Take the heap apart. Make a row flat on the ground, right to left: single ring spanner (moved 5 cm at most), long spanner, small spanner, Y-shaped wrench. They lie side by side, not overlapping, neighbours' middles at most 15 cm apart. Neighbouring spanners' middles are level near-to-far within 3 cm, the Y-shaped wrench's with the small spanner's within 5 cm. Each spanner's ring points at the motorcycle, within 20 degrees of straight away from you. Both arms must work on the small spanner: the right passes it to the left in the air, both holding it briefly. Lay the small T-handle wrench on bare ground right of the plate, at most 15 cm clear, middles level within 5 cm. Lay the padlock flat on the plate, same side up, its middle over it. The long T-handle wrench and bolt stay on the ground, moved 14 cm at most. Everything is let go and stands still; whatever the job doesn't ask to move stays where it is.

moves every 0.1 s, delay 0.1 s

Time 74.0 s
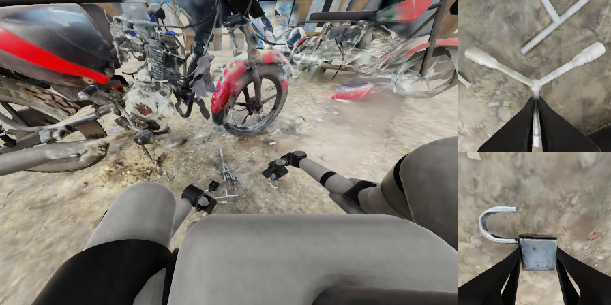C546 R571673364499600500448500586043e590582285 L474674318514597522588499452007e437599240

R504502498 L499502500
R504502498 L499502500
R504502498 L499502499
R504503498 L499502499
R504503498 L499502500
R503502499 L499502499
R502502499 L499502499
R502502499 L499502500
R503502499 L499502500
R503502499
R502502499 L499502499
R503502499 L499502499
R502502499
R503502499
R503502499
R503502499
R502502499
R503502499
R502502499
R493501493499504500490 L490501504
R484500486499507499490 L479500507
R472500480500508500490 L468499510
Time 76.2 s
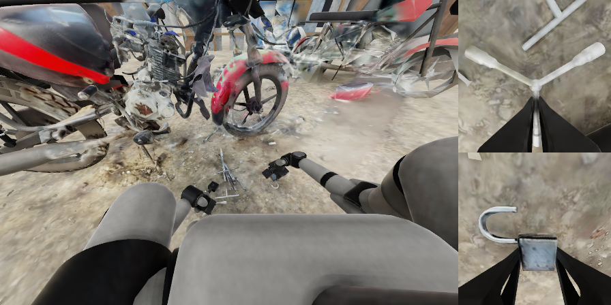C546 R569672362501600500453501588044e591583283 L471675318513597521588498452007e435597241

R468502477499509501490 L465498514
R473502478499509501490 L469498513
R475501480499509500490 L469498512
R474500480500509500490 L468498512
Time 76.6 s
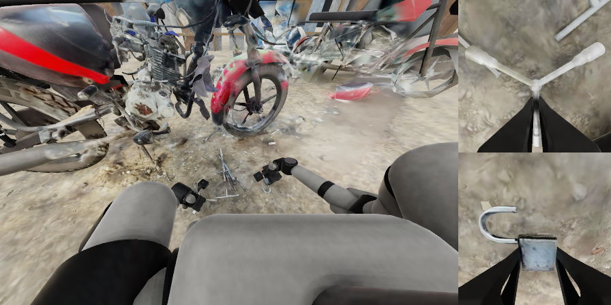C546 R557673353500600498465501594044e592587277 L458674322513597521588499452007e429593242

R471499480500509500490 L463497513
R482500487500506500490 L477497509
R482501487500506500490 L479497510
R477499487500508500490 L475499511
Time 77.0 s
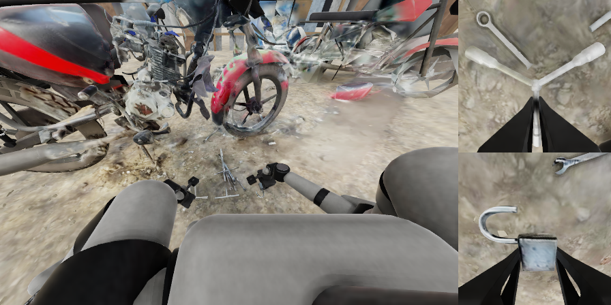C546 R551673347501600498474502597044e591590273 L447674325512597521588499452007e424588244

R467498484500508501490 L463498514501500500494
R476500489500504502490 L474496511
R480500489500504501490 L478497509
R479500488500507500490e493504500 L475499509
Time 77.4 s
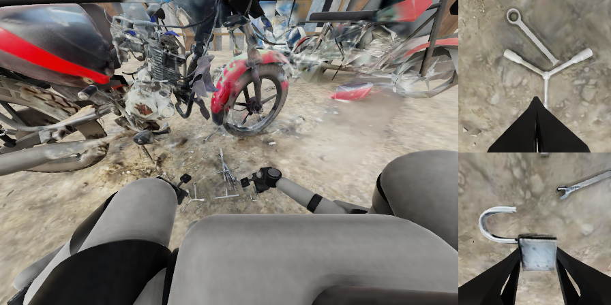C546 R542673342501600498483502599044e588593271 L437673329512597523588500452000e421585246

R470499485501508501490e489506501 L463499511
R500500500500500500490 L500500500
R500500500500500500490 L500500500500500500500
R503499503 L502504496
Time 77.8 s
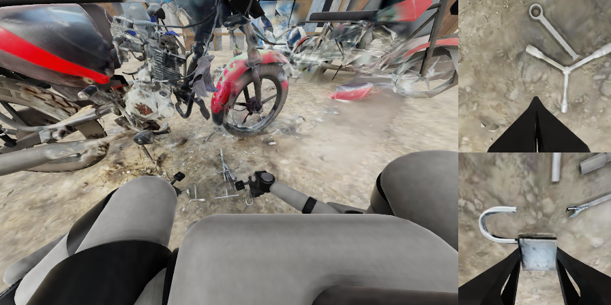C546 R537673337501600496489504599044e586595271 L429672331512597523588501452000e419582248

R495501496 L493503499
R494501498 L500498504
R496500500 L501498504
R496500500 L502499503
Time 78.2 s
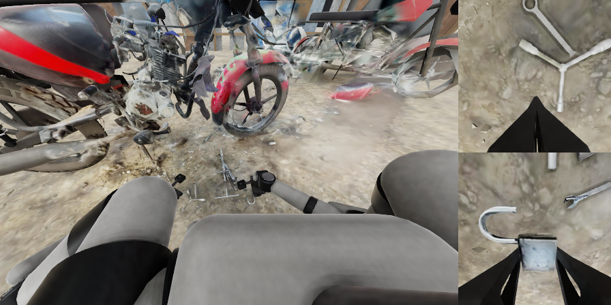C546 R538673337503600497490503599044e586594271 L429674329513597521588499453000e420582247

R496500501 L502499503
R487500495500502501517 L510501502501501499514
R478500490501505501517 L519504500501502499510
R467501483500508502516 L527507498501502500524
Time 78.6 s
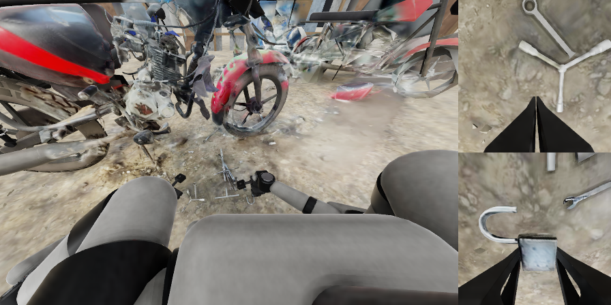C546 R536673336503600498494502600055e585595271 L431674330513597522588499452011e421583247

R463501479500509502500 L532510498502502500515
R475501487500505502500 L520506499501501500509
R477501488500505502500e489504502 L510510499
R476501487500507501500e486504504 L504515501
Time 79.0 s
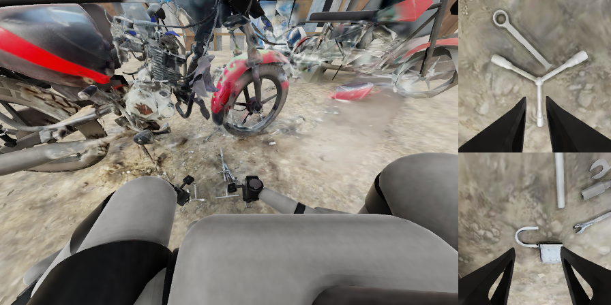C546 R525673330501600497504503600059e578598270 L440677329514596523587499450025e423586247

R469501485501507501500 L504512500
R469499488501507502500 L503503503
R474502488501507501500 L499499505
R476504486501507501500 L499499505
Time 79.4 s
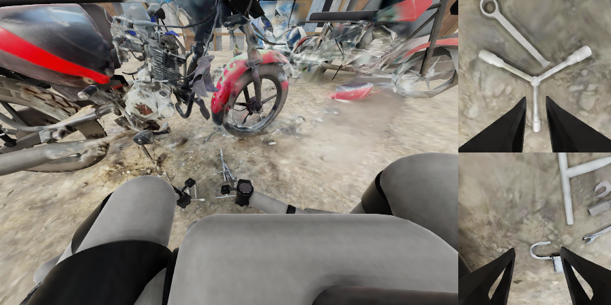C546 R516673325500600498513502599059e573600270 L441681327514597521587498451025e424588247

R479507489501506501500 L500498505
R482510491501505501500 L500499505
R488514494 L499499504
R492516496 L500499504
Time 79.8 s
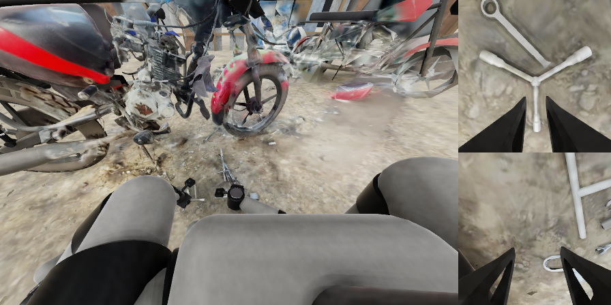C546 R509676320499600499519502598059e566603268 L441681327514597521587498451025e424588247

R497515500 L500499505
R497513501 L499499504
R496512500 L500499505
R497511499 L500499504
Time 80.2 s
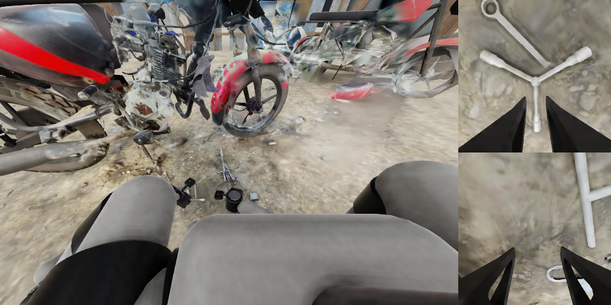C546 R508682320500600499521501598059e563604265 L441681327514597521587498451025e424588247

R497508499 L500499504
R497506500 L500499504
R497504500 L499499504
R498502501 L499499504
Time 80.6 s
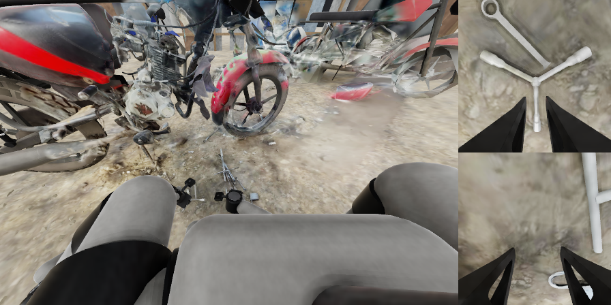C546 R508684320500600499521501598059e562605265 L441681327514597521587498451025e424588247

R498501501 L499499504
R498501501 L500500503
R498493501 L500500503
R498486501 L500500503
R498480501 L500500502
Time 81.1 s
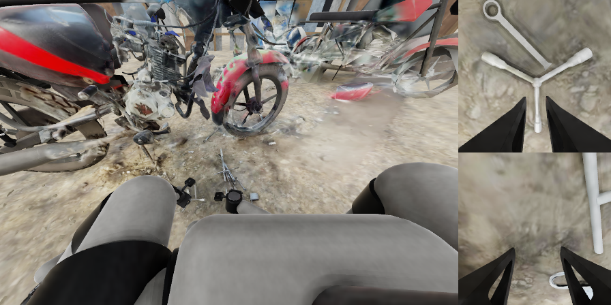C546 R507682319499600498520502598059e562605265 L441681328514597522587499450025e425588247

R502482503
R503485503
R502488501
R502493501
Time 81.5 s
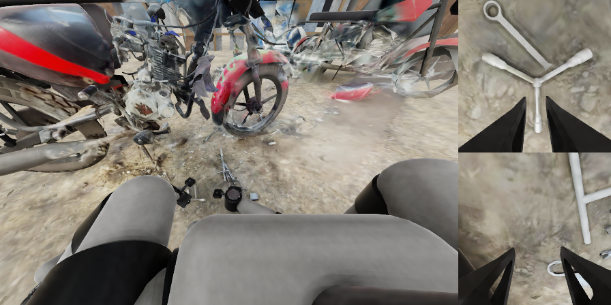C546 R507676320498600498520502598059e565603267 L441680328514597522587499450025e425588247

R501495501
R501494500
R500492501
R501492502
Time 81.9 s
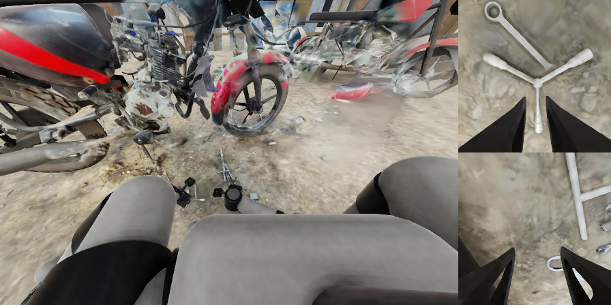C546 R507673319499600498520502598059e566602269 L441680328514597522587499450025e425588247

R502493501
R501496500
hold
hold
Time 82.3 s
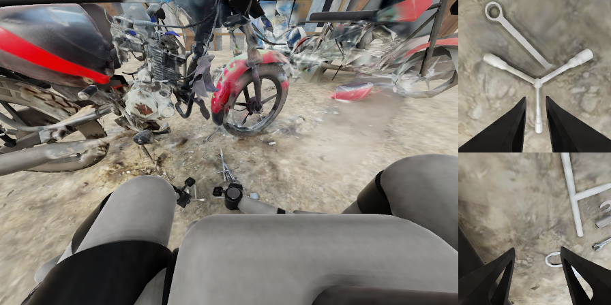C546 R507671320499600499520501598059e567601270 L441680328514597522587499450025e425588247

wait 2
R510501505500498500500
R519503511500495500500
R528506516500493499500
R533507519500492499500
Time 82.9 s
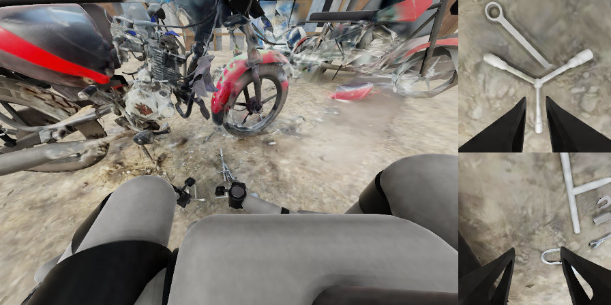C546 R511671322499600498516502599059e571600270 L441680328514597522587499450025e425588247

R527505516500493500500
R528505518501494499500
R528506518501492500500
R530506519502493500500
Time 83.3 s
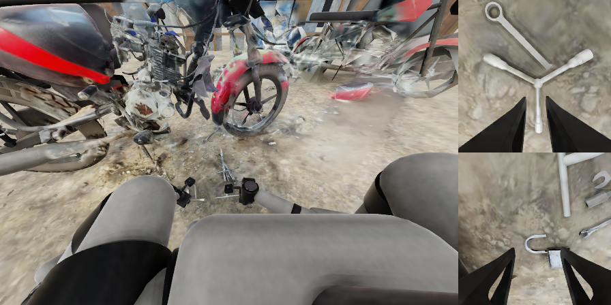C546 R522673328499600497506503600059e578598270 L441680328514597522587499450025e425588247

R527507516502495500505
R519509511501495500505e511494504
R515509510500496500500e507495505
R514507510
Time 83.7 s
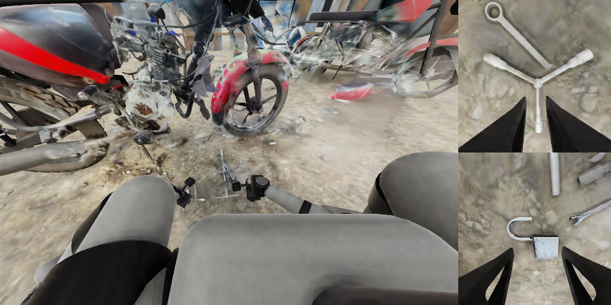C546 R531675333499600498499502600063e583596270 L441680328514597522587499450025e425588247

R510508507
R507509505
R505510503
R503509503
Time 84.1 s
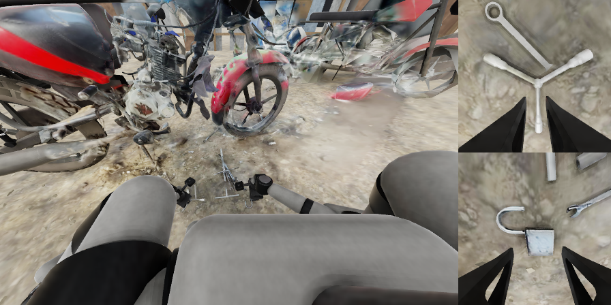C546 R536677336500600498498502600063e584595271 L441680328514597522587499450025e425588247

R502509503
R502510502
R499508502
R497505500
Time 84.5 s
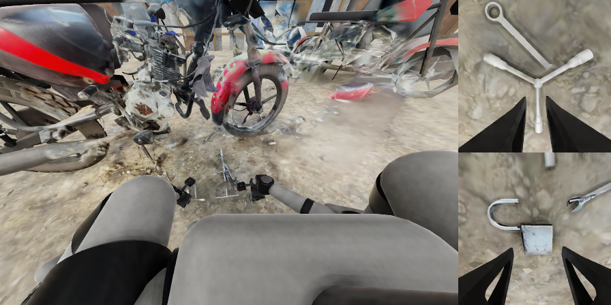C546 R538680337501600498498502600063e584595271 L441680328514597522587499450025e425588247

R496503500
R496503501
R497502501
R497502501
R497502501
R497503501
R497502501
R498502500
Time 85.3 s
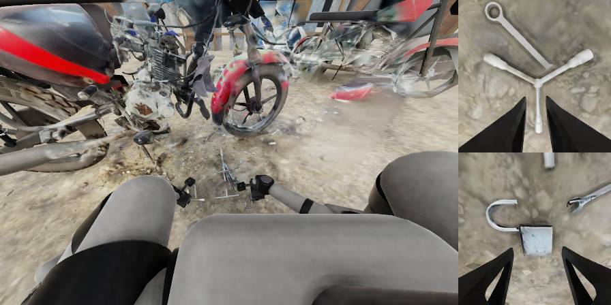C546 R538680337501600498498502600063e584596271 L441680328514597522587499450025e425588247

R498502500
R498502499
R498502500
R498502500
R498502500
R499502501
R499502500
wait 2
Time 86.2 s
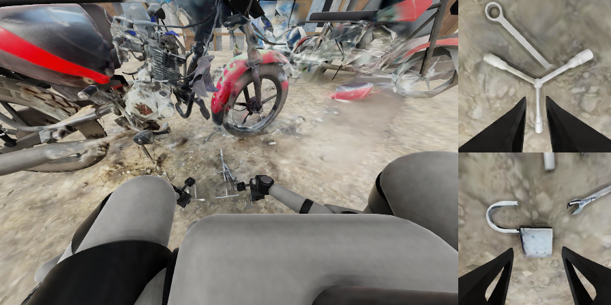C546 R537681337500600498498502600063e584596271 L441680328514597522587499450025e425588247

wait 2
R499504500501499500500 L500504500
R498507500 L501507499
R498506499 L501506499
R497506499 L501507497
R498506501500499500500 L501508498
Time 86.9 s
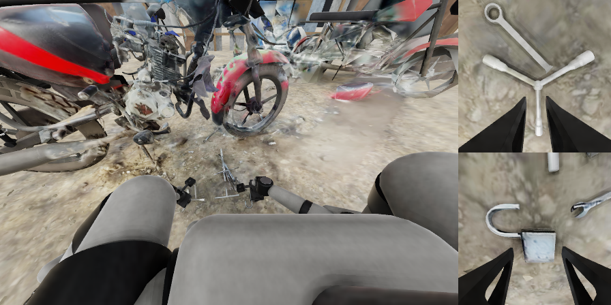C546 R537683336500600499497501600063e583597271 L441681329514596523587500450025e425589247

R499506500 L501508497
R500506501 L501508498
R499507501 L500508499
R499505500 L500507498
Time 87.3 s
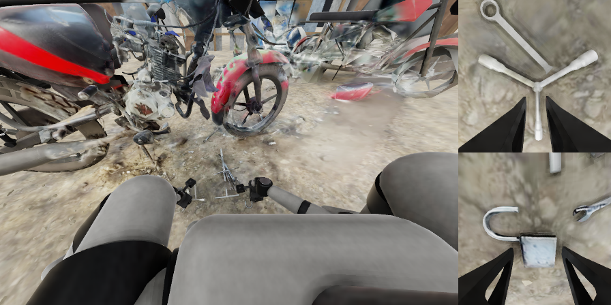C546 R537685336500600499496501600063e582597271 L441683328513596523587500450025e426589247

R499504500 L500505499
R500504501 L500505500
R500503501 L500506499
L501505499
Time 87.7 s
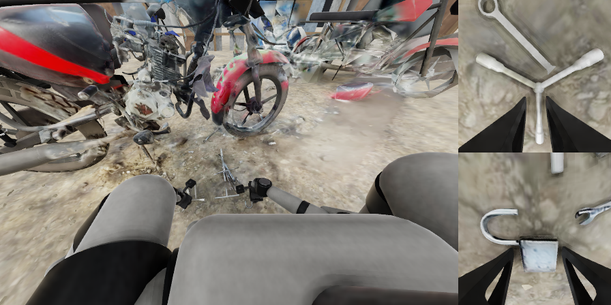C546 R536686336500600498496502600063e581597271 L441685328513596523587500451025e427590248

L501504499
L501504499
L501505498
L500505498
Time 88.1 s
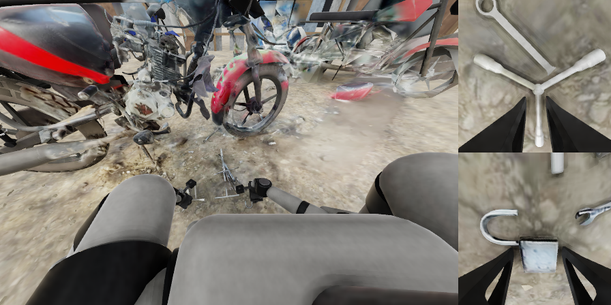C546 R536686336500600499496501600063e581597271 L441686328513596523587500451025e427590248

L500504498
L501504499
L501505499
L501505498
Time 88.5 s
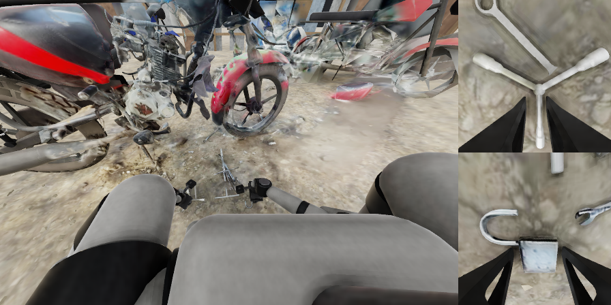C546 R536686336500600499496501600063e581597271 L441686329513596523587500451025e427591248

L501505498
L501505498
L502505498
L502504498
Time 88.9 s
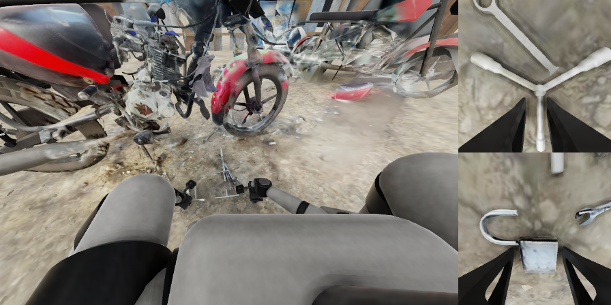C546 R536686336500600499496501600063e581597271 L441687329513596523587500451025e428591248

R500500500 L500500500500500500500
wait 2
L500502498
R500500500500500500460 L500502499499500500475
R500501500500500500460 L500502499499500500475
R501501499500500500460 L499501499500500500488
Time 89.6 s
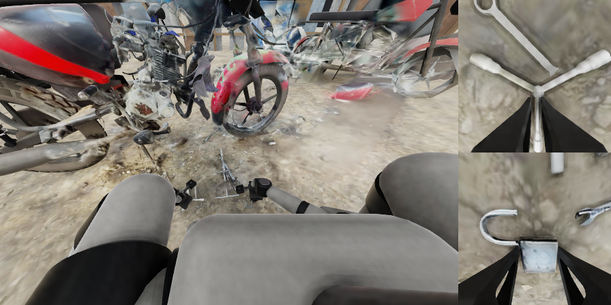C546 R536686336500600499496501600047e581597271 L441687329513596524587501451009e428591249

R501501499500500500460 L500501498500500500494
R500501500500500500460 L499502498499500500494
R499501500500500500460 L500502499500500500494
R500496500 L500497499
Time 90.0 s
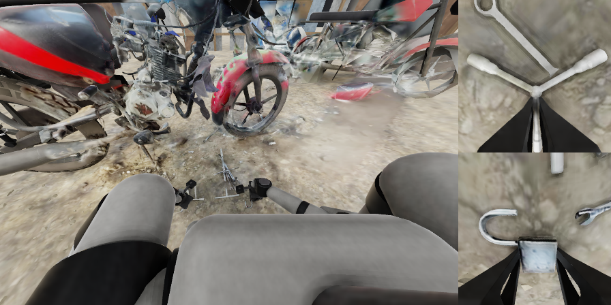C546 R536686336500600499496501600044e581597271 L441687329513596524587501451007e428591248

R501491499 L500492498
R500477500 L500478499
R503467500 L495469498
R503476503 L494480498
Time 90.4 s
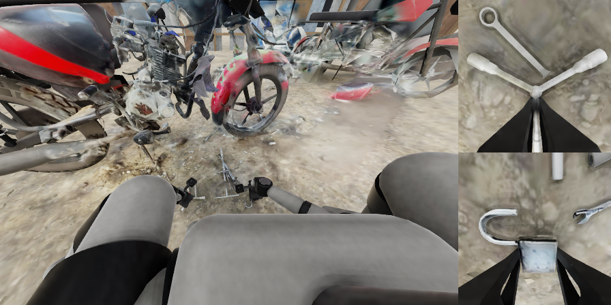C546 R535681335499600498496502600044e583597270 L443681329514596524587500450007e426590247

R504491504 L496495497
R503501499 L498503495
R503502498 L498504495
R502501498 L497503496
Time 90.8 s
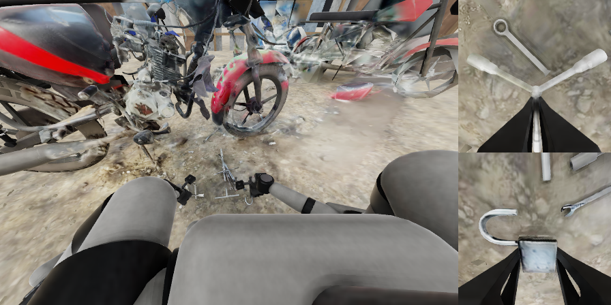C546 R535676337499600500496500600044e585595271 L442676330514596525587501450007e424588246

R502501498 L497503497
R502502497 L498502497
R502502497 L498502497
R502502497 L498503496
R502502498 L498503496
R501501499 L498503496
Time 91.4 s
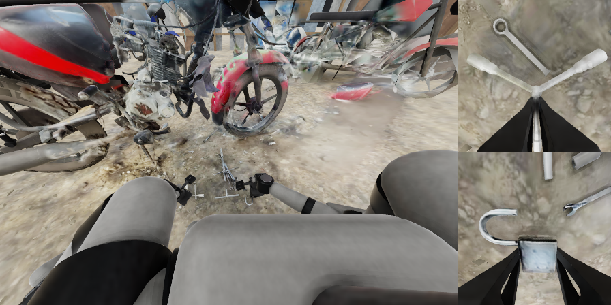C546 R536676337499600499496501600044e585595271 L442676330514596525587501450007e424587246

L497503496
L498503497
L498502497
L498502496
L498503496
L497503496
L497503497
L498503497
L498502497
L498502497
L498503497
L498503497
L498502497
L498502497
R491502495500503500490 L489502498
R481503489500505500490 L480500500
R469503484499506501490 L469498503498499500494
R464503482499507502490 L465495507
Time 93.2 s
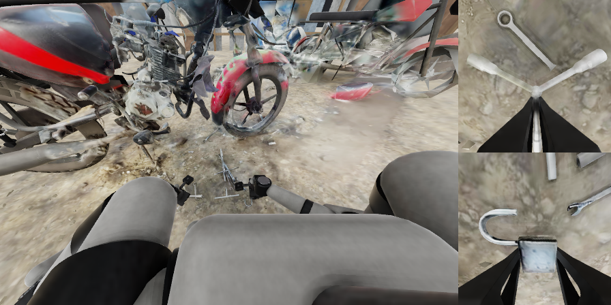C546 R533677334501600499501501600044e583596271 L437677329513596524587500450007e423586247

R467503485500507501490 L462494509499499500494
R471504486500507500490 L463494509
R472504486500506501490 L464494508499500500494
R473502488500506501490 L464494508
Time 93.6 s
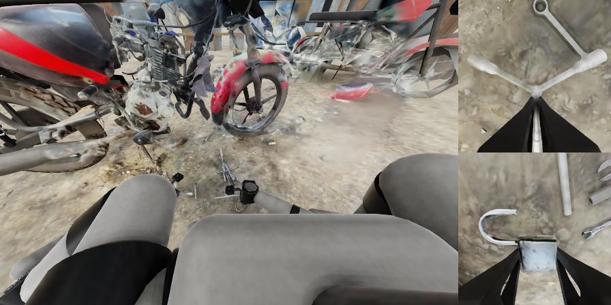C546 R520677326500600499512501599044e575600270 L422675332514596522587498451007e420581250

R483502494500503500490 L475495507
R484502495501503500490 L479495506499500501494
R484503494501504500490 L482497504
R485502495 L484497504
